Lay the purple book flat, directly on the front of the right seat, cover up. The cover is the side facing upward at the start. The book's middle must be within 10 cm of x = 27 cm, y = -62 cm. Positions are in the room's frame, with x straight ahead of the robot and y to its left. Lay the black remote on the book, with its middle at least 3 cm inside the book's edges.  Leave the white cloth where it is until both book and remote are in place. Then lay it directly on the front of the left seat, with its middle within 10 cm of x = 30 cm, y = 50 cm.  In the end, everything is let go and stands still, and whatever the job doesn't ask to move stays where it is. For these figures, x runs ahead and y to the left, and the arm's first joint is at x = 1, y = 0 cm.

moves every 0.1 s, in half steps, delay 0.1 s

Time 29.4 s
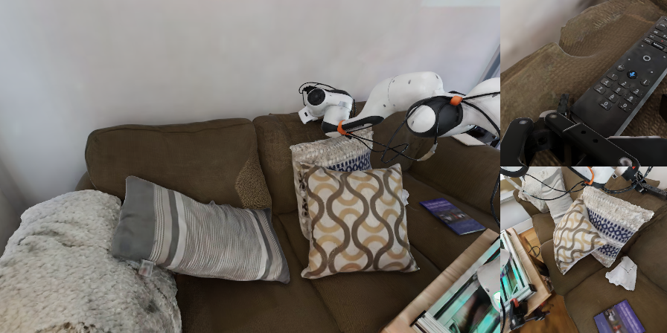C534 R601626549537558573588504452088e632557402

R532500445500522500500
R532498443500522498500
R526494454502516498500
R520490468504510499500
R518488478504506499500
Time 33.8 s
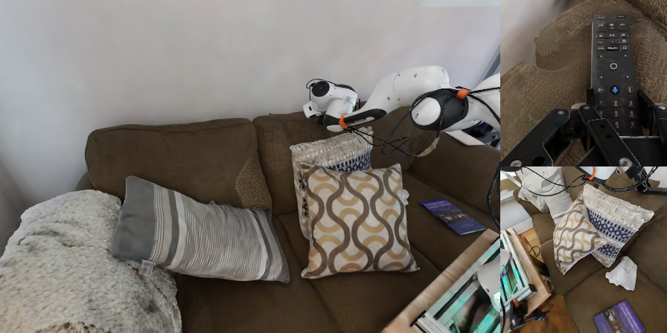C534 R608625548539564566582509443043e634553403

R501510494
R501510494
R501510494
R502488491
R504466489
R507436482
R510404478
R514394477
R520396476
R522426474
R522456474
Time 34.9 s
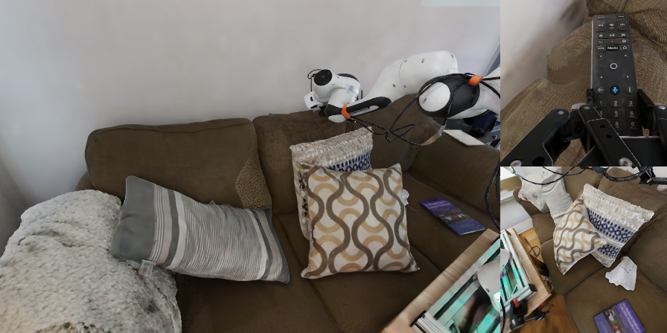C534 R606613548538564567582510443043e635544403

R520476476
R518484478
R519482482
R517478485
R516478487
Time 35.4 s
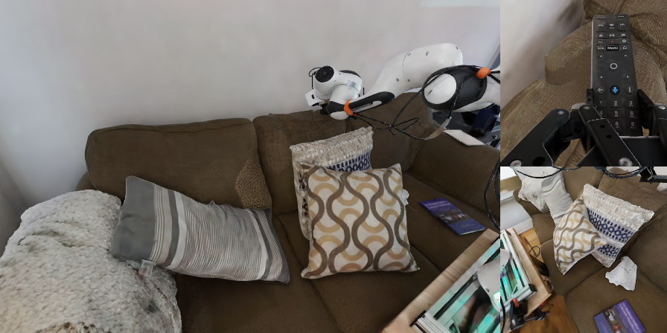C534 R607611547539565566582509443043e635539402

R514486487
R510500486
R506514487
R504518491
R502512498
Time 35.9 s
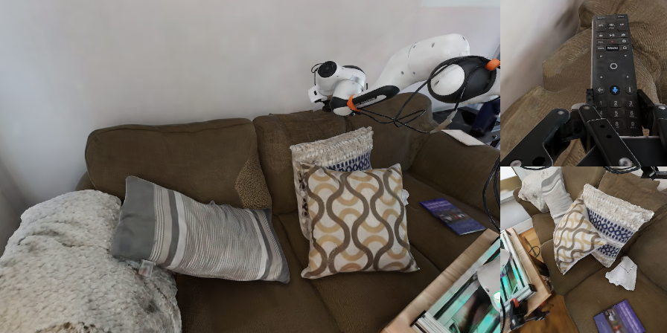C534 R609607545539565565581509442043e636534402

R498504502
R495496505
R495494505
R495496505
R497496507
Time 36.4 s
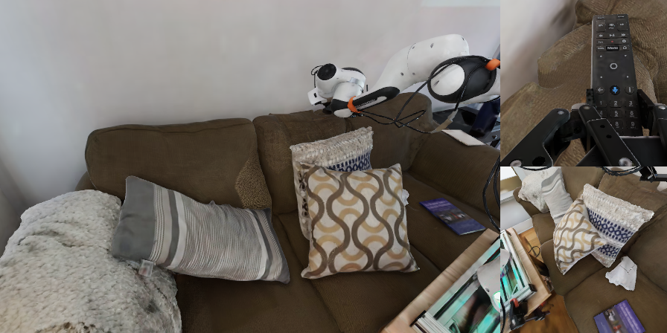C534 R609609545540565565581508442043e636534401

R499496506
R499498506
R499498506
R497500505
R499500504
R498502502
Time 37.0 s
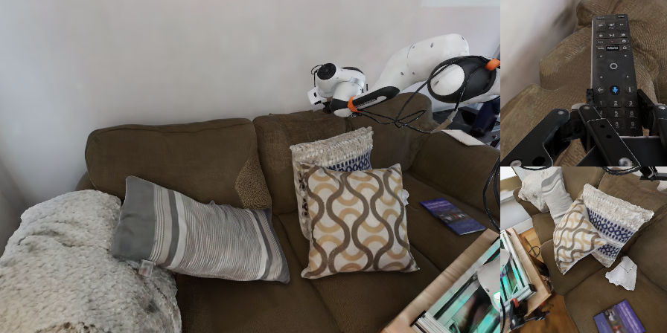C534 R609608545540564565581508442043e636534401

R498504502
R498504502
R498504502
R517502493500502500490
R536498483500504500490
R569492467498510500490
R594486450498512500490
R627476427496516503490
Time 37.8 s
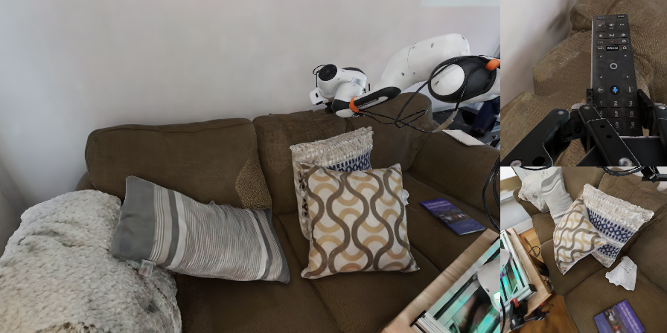C534 R614608545543563565579508440043e637532401

R648468411496518503490
R663468394495520505490
R669468383495522505490
R667480373495522505490
R665488369495524505490
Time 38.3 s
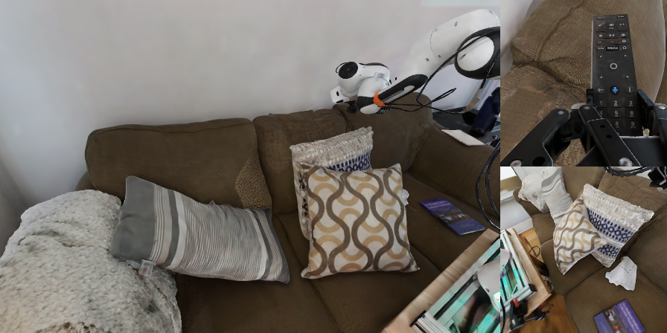C534 R641603537552562559571508430043e645516397

R660506368495524505490
R659518371495526507490
R654536376495528507490
R651548382495528507490
R642564390495530507490
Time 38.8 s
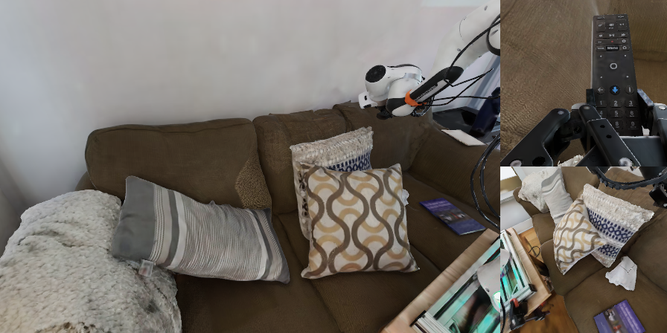C534 R674605520562562547556507418043e653504391

R635576395497530507490
R630584402497532507490
R627592407499532506490
R628598413499532506490
R629602417499532506490
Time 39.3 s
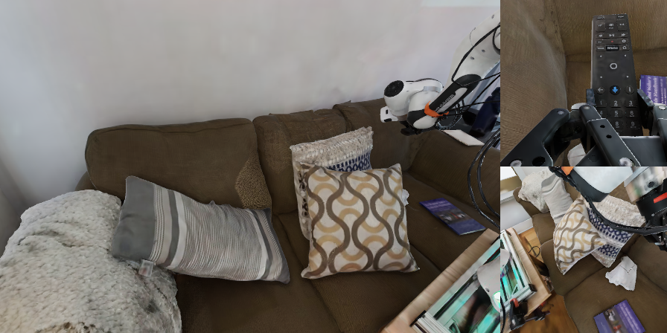C534 R702618505571563532537505407043e659505392

R630604421499532506490
R630604423499532506490
R629604427501532506490
R628604433501532506490
R620612437501534506490
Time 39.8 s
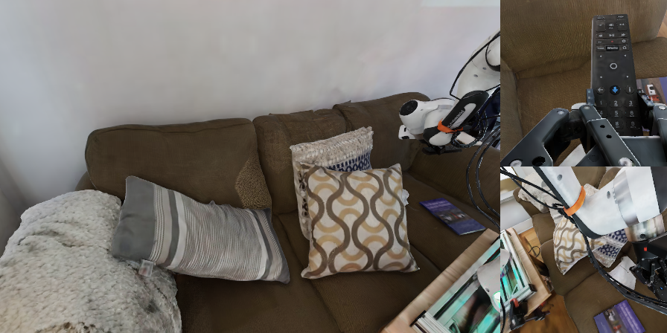C534 R728636490576563516517504401043e666513398

R615622438501534506490
R600638438501534506490
R591650440501532506490
R571664442501530506490
R557674445503526506490
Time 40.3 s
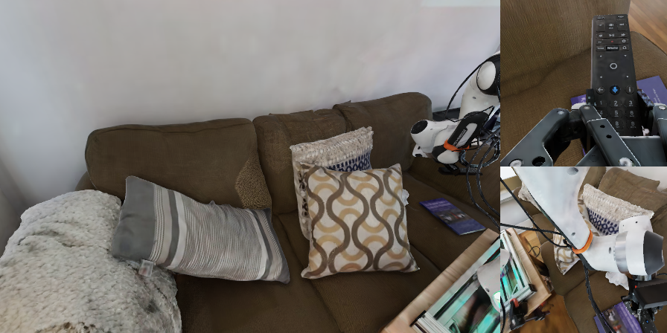C534 R750657477578563500497503400043e675529404

R537676450503524506490
R522678453503520504490
R509660464503518504490
R502644469503516504490
R500612478503514504490
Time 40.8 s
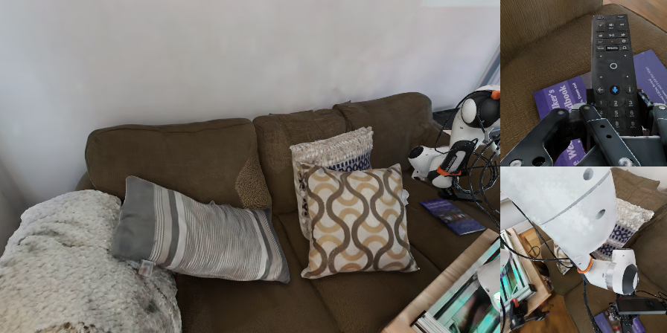C534 R756686467577563491485503401043e680552407

R501586482503512504490
R503554485502510502490
R502530489500510502490
R502514489500510502490
R500508490501510504490
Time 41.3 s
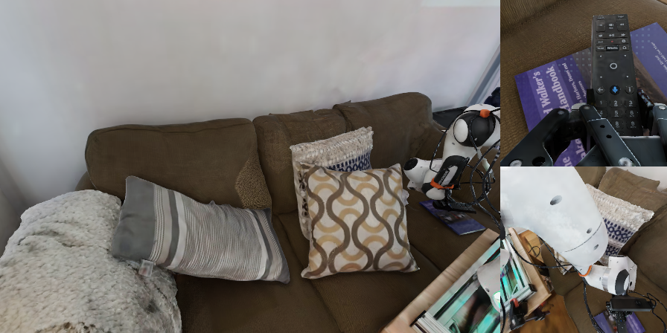C534 R756699466577563490484505401043e681564406

R499506486499510504490
R499508482499510504490
R499508482499508504490
R498506488
R497504493
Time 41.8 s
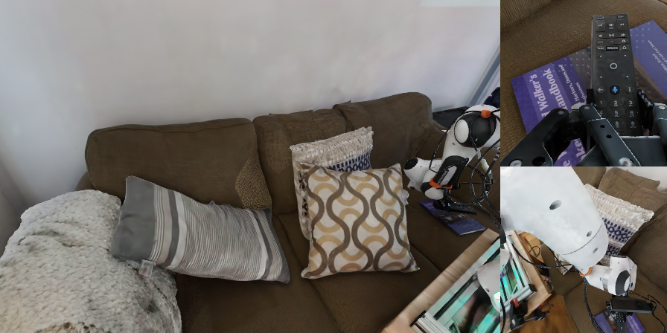C534 R757699465576564488480505402043e682565406

R497500496
hold
hold
hold
hold
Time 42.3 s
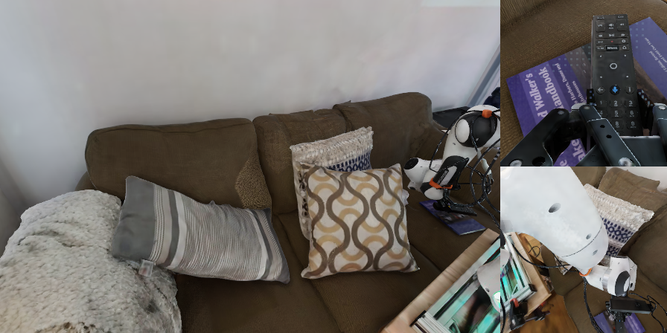C534 R756700464575564487479505402043e682565405

R500504500
R500510500
R500512500
R500518502
R500522502
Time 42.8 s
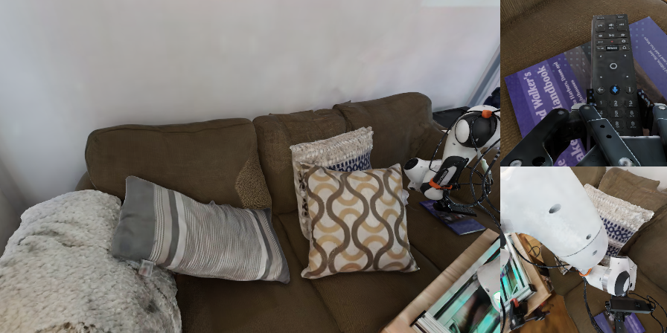C534 R756700464575565487479504402043e682566405

R501522504
R503524504
R503524506
R503522506
R503522506
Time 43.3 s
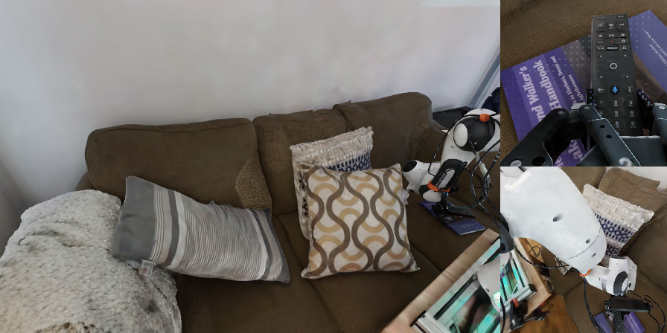C534 R756703463575564487479504402043e682569405

R503524506
R505522505
R505524505
R505524505
R503524506
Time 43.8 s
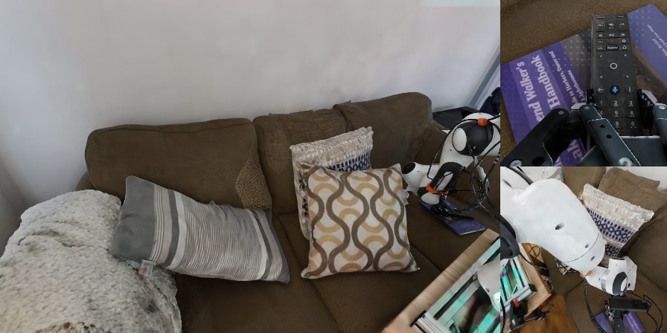C534 R756706464576564486479504402043e682572404

R503528506
R503532506e517536485
R500500500500500500490
hold
hold
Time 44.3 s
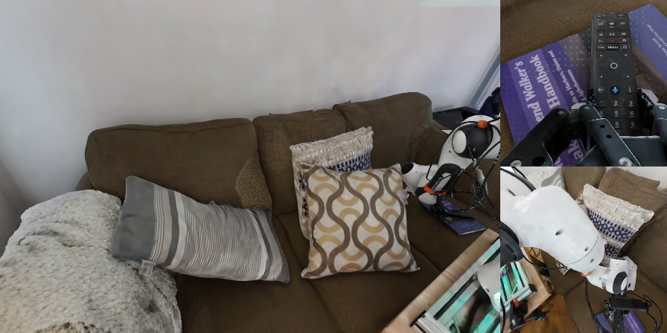C534 R756707464576563485478503403043e683574403

hold
hold
R500500500500498500528
R500500500502500500528
R500500498502500500528
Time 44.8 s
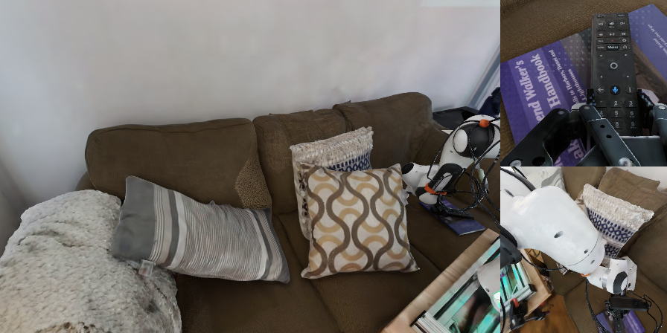C534 R756707464576563485479502402047e684574403

R500500498502500500520
R498500498502502500511
hold
hold
hold
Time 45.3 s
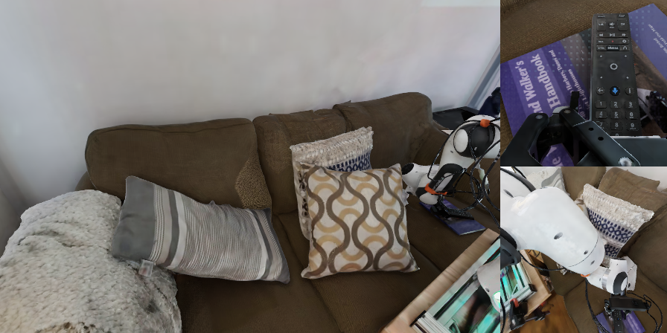C534 R756707464576563485479503402071e684574403

hold
hold
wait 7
R498480500
R498462500
R493430507501496504500
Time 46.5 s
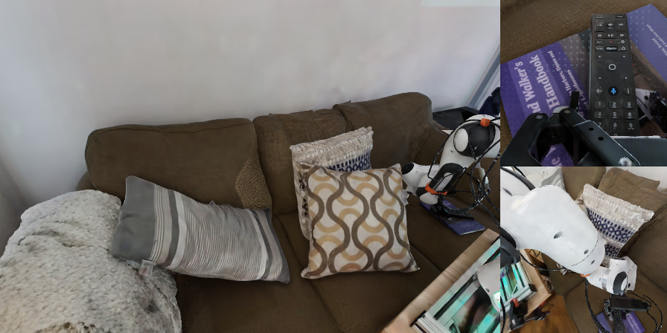C534 R756706464576563485478503403071e684572404

R488408512501492506500
R469408528503480516500
R454416537502470524500
R435438547502460532507
R424454553501454538507
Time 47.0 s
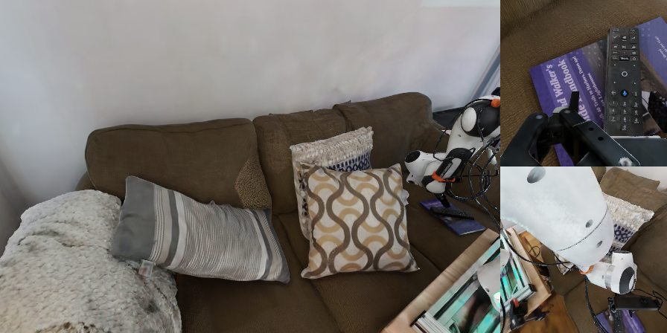C534 R751693470572569494486506401071e684557406

R415468559500448543508
R416474564500446545500
R421474568502446544505
R426474571504446544500
R432476570504448542505
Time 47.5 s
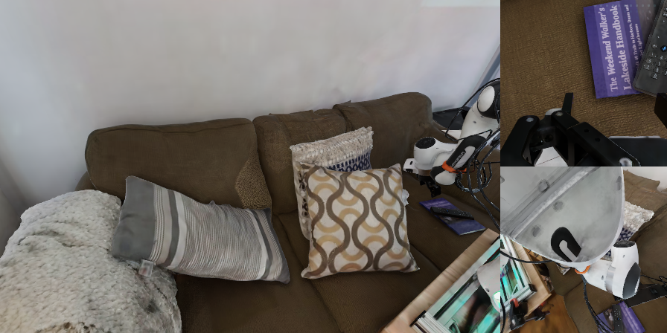C534 R734688483549586514513509401082e688544404

R439480566505450538500
R450484558504458534500
R461488550503462528500
R473494540504470522500
R482502532503476518500
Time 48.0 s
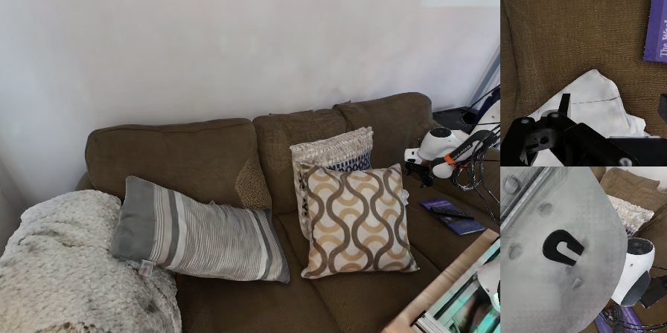C534 R721683494524594526536517408086e700542399

R494510521502484512500
R505514513501490508500
R514514510503494504500
R518514509
R520514508
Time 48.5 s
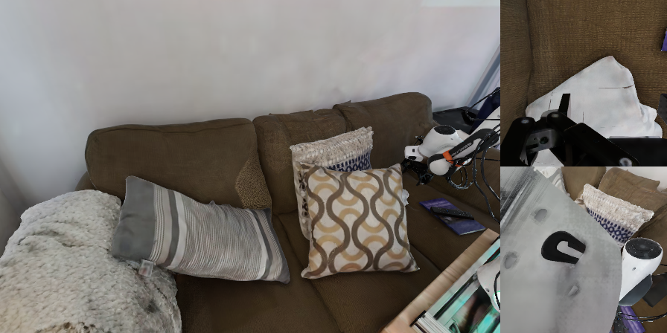C534 R717682496516595528541520411086e704543397

R520514508
R520512508
R516510511
R508506511
R502502510
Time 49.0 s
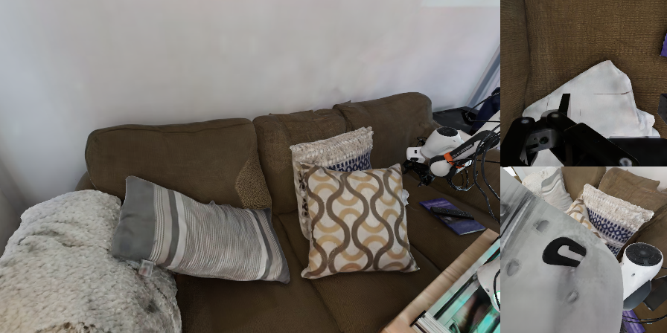C534 R719683496515594529542520412086e705545397

R497500507
R496498503
hold
hold
hold
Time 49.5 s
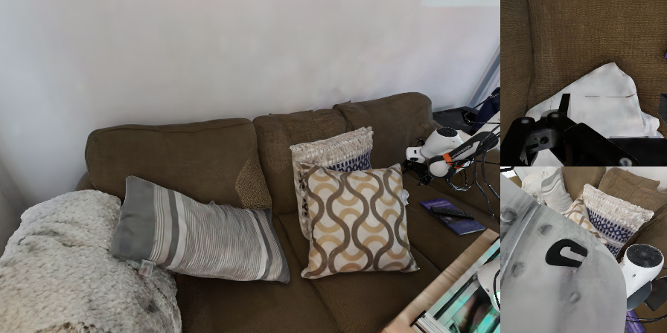C534 R719683498515594530543521412086e705547397

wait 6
R501498496
R503498495
R503498495
R503498495
R504516501
R503534506
R505564513498502500500
R504590522
R507602529500502500500
R508604533
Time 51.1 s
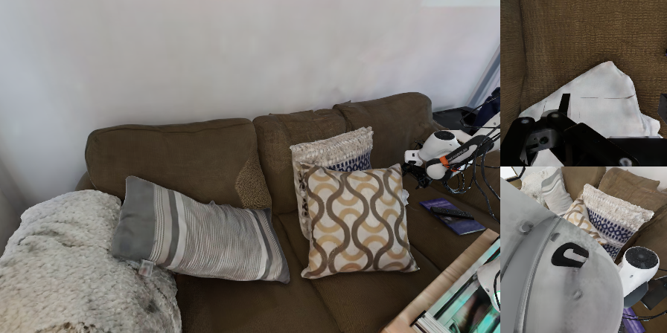C534 R719690497515595528542520411086e704552397

R510592533
R512580532
R514572530
R513568528
R513564526
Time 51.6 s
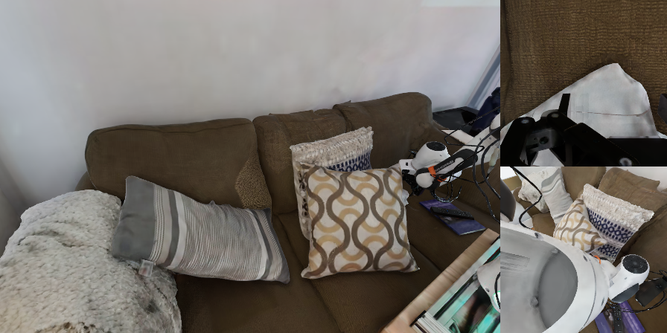C534 R719704500515595528542520411086e702568397

R512562522
R514546518502504500460e470578489
R513532514502504500460e476556492
R514520510502502498460
R513516504502502498460
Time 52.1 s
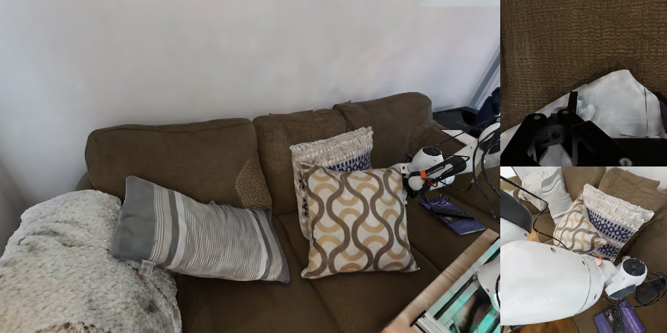C534 R719710503514595529541521411068e698578396

R511522496500502498460
R511524492498502498460
R511522492498500498460
R509520492498500498460
R508520490
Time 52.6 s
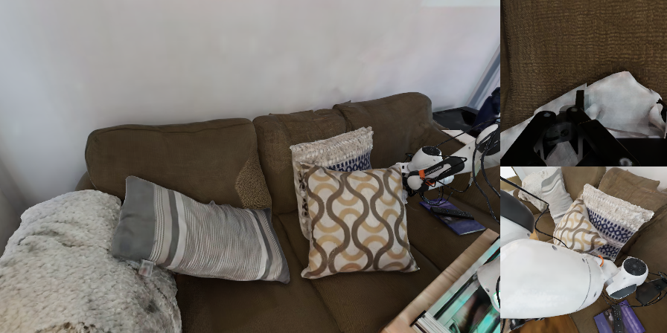C534 R720710504515594530541521411061e697579396

R508520490
R506520491
R506520491
R508500488
R510482488
R514452487
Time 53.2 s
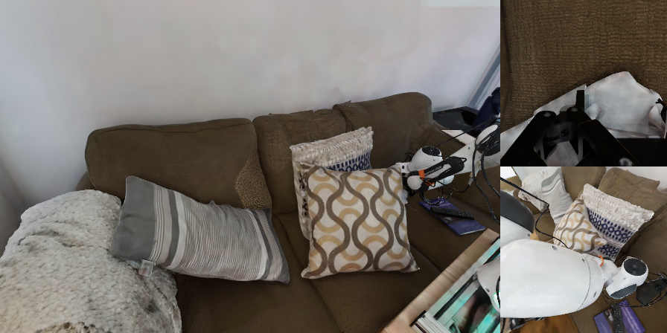C534 R720710504515594530541521411061e697578397

R515424483498504498490
R516396479499508494460
R515374473500512492460
R512358467501516486460
R509348460501518482460e462306525
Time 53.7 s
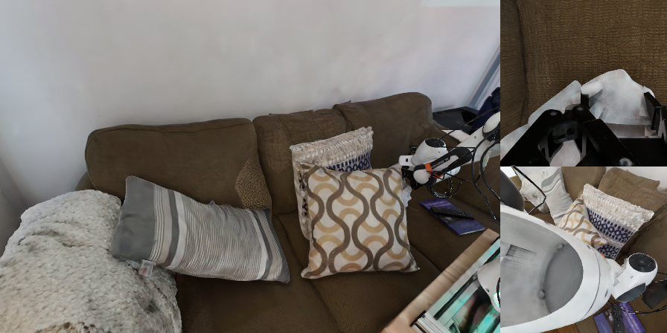C534 R724697506520593531540521411052e698566399

R506356454501518482460
R501366451499518484460
R499394451500516490460
R499418451499512492490
R498450456499508496490
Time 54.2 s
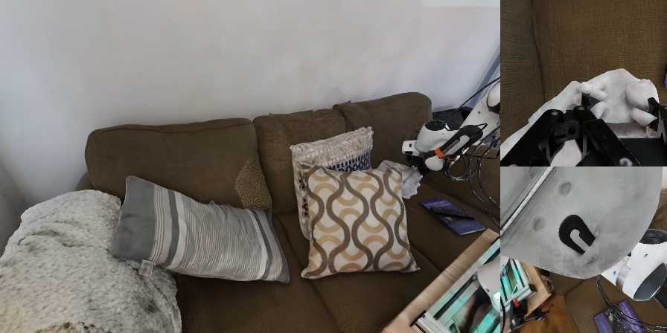C534 R726674505534589530534518408051e691543403

R495474462
R492488469
R491494475
R490494479
R491492483
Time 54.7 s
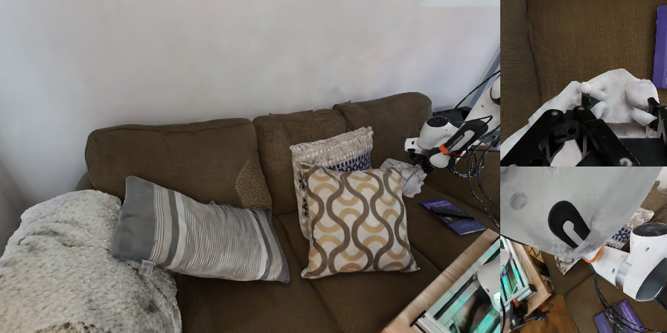C534 R727671502536589528532517407051e690537402

R492490487
R495492493
R497494496
hold
hold
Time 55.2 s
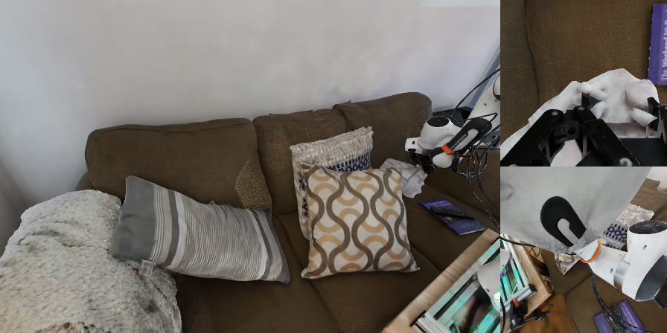C534 R726669500536589528531517407051e689534402

R500504502
R501504504
R501504504
R501504504
R501504504
R501504504
R501504504
R501504504
R501504504
R501502504
R501502504
R501502504
R501502504
R501502504
R501502504
R501500504
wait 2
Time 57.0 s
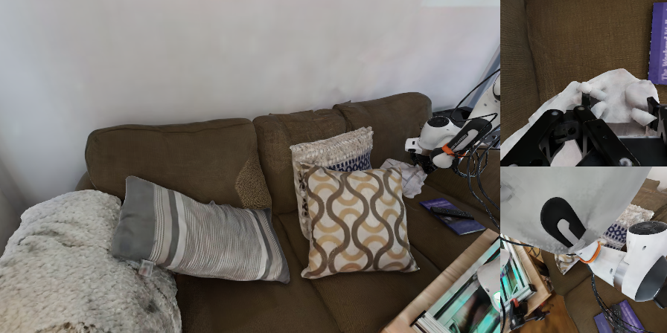C534 R726670500535589529531517407051e689534402

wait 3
R498480500498500498490
R498458500
R496422501495498495490
R493388497493496493490
R490352490488494490490
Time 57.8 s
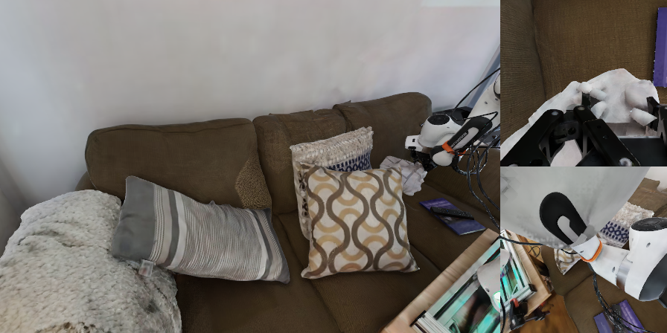C534 R726665503536588530532519407051e689532401

R488328478486494488490
R484312468482494489490
R480308461480494490490
R477308455480494490490
R477312451480492490490
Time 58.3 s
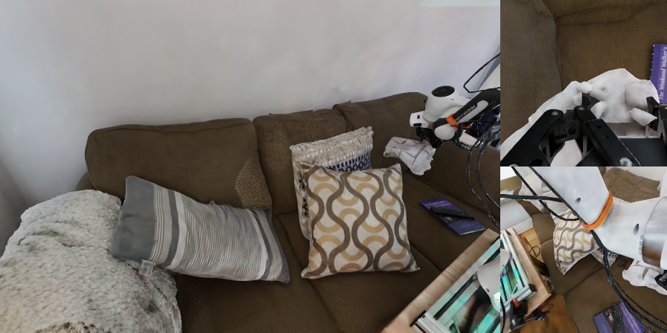C534 R725634508542585530537514408051e686514395

R467318445478492492490
R456324439477492494490
R425344425475490499490
R396364412472488503490
R364406393471488509490
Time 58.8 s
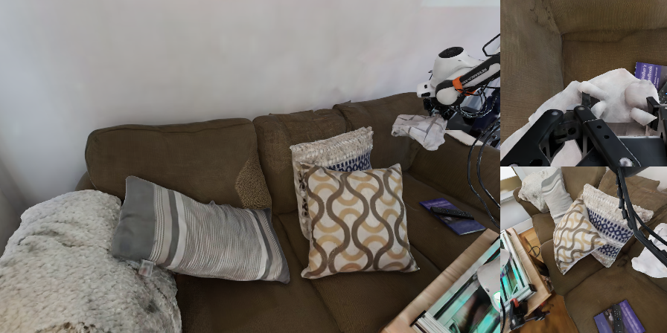C534 R719601507546585527541506409051e681497383

R345438378470488514490
R337470370471488518490
R335488366471488518490
R336496366471488518490
R337498368471488518490
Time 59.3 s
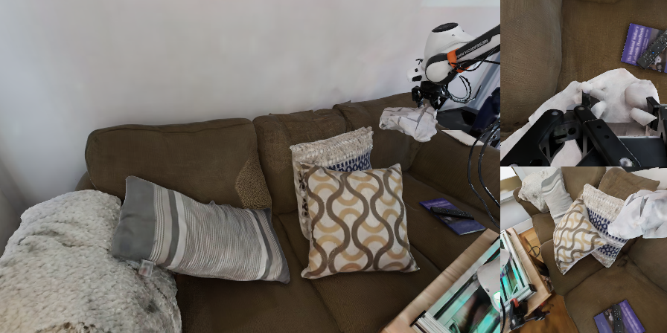C534 R690590494536591519547500412051e673486372

R337496368471488518490
R339494369473488517490
R343494369474488515490
R345494368476488515490
R349494366478490512490
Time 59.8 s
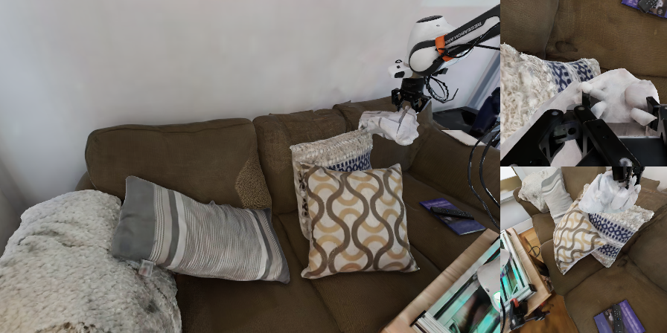C534 R658590478524597510552496415051e665480364

R351496365478490512490
R352496363480490512490
R354498362481492510490
R358498362481494510490
R360500361483496507490
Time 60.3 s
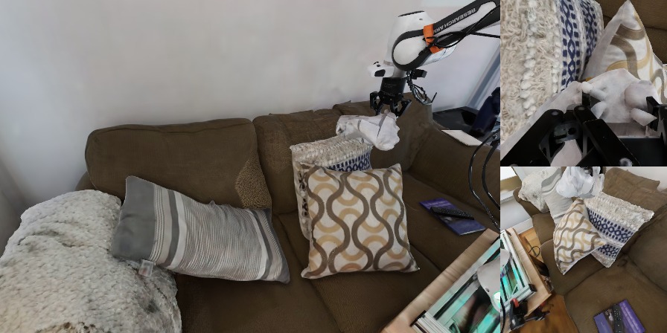C534 R628590461514599502558493419051e659477357

R364502361485496505490
R366502360487498505490
R368504358489498504490
R370504358488498502490
R374504359490498502490
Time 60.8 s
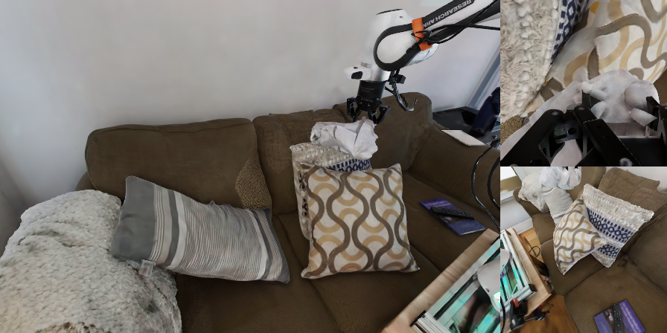C534 R598591441508600497561493421051e653476351

R376506358490500500490
R376508360490500500490
R377508362490500500490
R373512363490500500490
R369514368490500502490
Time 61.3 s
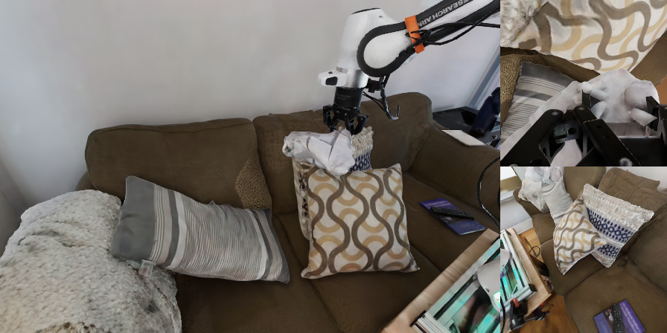C534 R572591419506600496563493422051e648476349

R366518370490498502490
R365522375490498502490
R369532376493498503490e450526538
R371540376494496503490e444530537
R380552372496496503490
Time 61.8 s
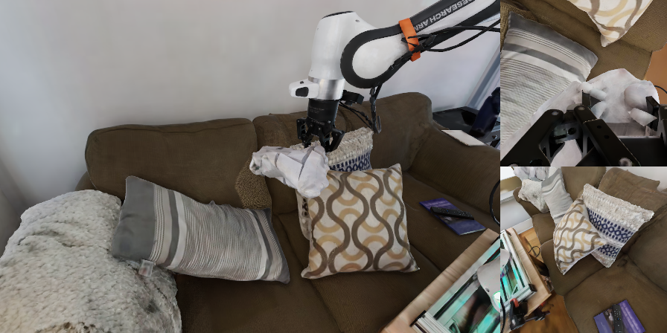C534 R546594396503600493563492423051e642479352

R388560368500496502490
R400572366501496504490
R408580367503496506490
R418590367505496505490
R426598365507496505490
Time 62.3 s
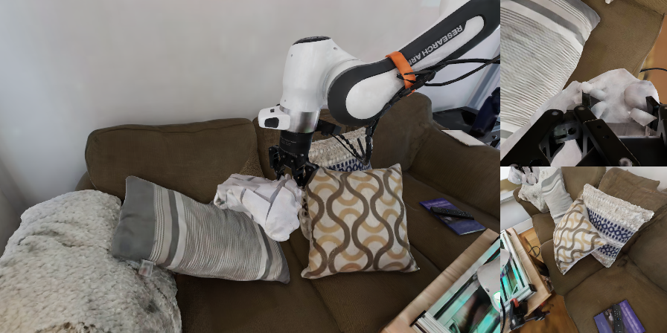C534 R525604371499600494566496425051e630485357

R436604363507496505490
R444610364509496504490
R451614367509496506490
R455614368511494506490
R460620373511494506490
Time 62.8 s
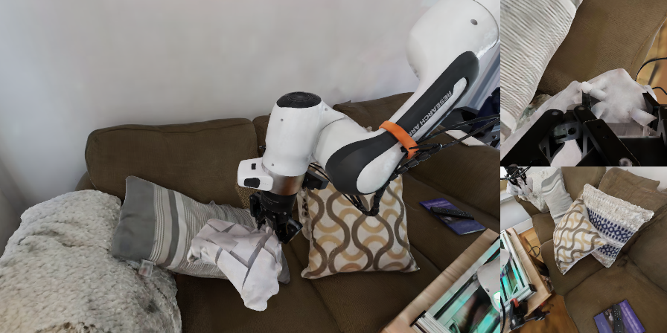C534 R514623345494600499567504426051e615494356

R465626378513496506490
R480634404513496506490
R497642427513498506490
R518640466511498504490
R534638496509498502490
